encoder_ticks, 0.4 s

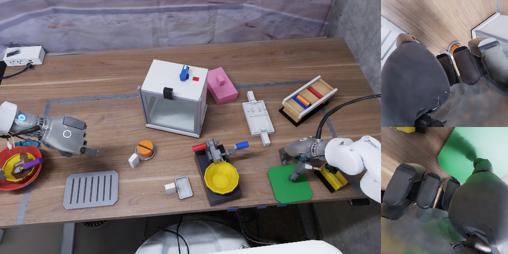R joints -86 -66 8 -121 -30 -9 43, 386 -322 19, -22 0 -98, -98 2 22, 47, tips -36 -129 250, -33 -187 251, -8 -135 152, 11 -139 143, 32 -146 135. L joints 7 73 51 -93 115 -67 56, 461 313 126, 25 3 -97, 1 -100 -3, 57, tips -26 134 243, -25 200 243, 0 141 147, 18 145 139, 35 150 128. Camera 36 32 885, 53 -5 -84, -10 -100 0
1065,1301,2134,674,1712,1950,2532,47,-36,-129,250,-33,-187,251,-8,-135,152,11,-139,143,32,-146,135,2127,2882,2631,994,3358,1289,2686,57,-26,134,243,-25,200,243,0,141,147,18,145,139,35,150,128

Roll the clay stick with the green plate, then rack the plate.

994,1313,2183,646,1701,1948,2524,50,-36,-130,249,-33,-187,251,-9,-135,152,11,-139,143,32,-146,135,2127,2882,2631,994,3358,1289,2686,60,-26,134,243,-25,200,243,0,141,147,18,145,139,35,150,128
